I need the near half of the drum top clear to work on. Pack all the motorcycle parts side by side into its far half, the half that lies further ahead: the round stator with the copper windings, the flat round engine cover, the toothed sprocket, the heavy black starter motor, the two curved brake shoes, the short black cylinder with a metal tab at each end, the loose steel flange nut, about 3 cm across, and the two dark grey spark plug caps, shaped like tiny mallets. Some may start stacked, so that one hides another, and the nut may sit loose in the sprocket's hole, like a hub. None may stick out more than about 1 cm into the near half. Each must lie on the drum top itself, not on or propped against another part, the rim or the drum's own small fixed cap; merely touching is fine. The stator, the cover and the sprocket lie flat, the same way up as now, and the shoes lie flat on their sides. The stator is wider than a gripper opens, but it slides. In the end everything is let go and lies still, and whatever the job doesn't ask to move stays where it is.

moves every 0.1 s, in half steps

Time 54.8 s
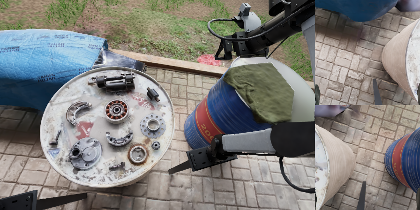C560 R573579347488590542597501525098 L367577296488589544597502523098

R489508494501496498500 L511512506501502498500
R479518486499490497500 L522524510499506496500
R462528470499482497495 L543542515499512496494
R450528455499472497495 L559546519501516496494
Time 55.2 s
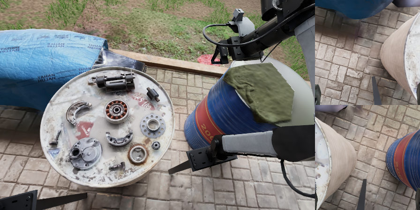C560 R569583345486591539595502530095 L371583297492590542598501518095

R457518455501474498500 L556536516503514499500
R457518455501472498495 L551532518504512499493
R451524453501470498495 L551536523504512501493
R447532447499466497500 L558544523504512501500
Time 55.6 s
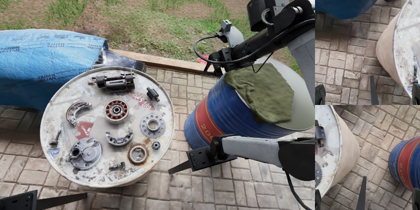C560 R561586337482592535590501543090 L381591300497591541600500507087

R445530445499466497500 L560546523504514501494
R447528447499466497500 L560544523504512499494
R446528449499466496500 L557542525504512499500
R449532448499468496491 L559544525504512499494
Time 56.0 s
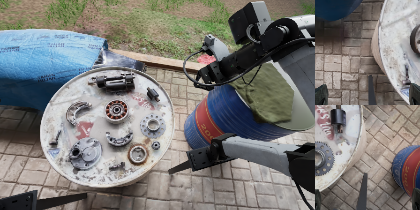C560 R552591329476593529580502560087 L392599303502592540600500496081

R449532448499468496491 L558546527504514499494
R450530448499472497500 L558548527504514501500
R449530448499472497500 L558548529502514501494
R447534445499472497500 L558552529500512500494
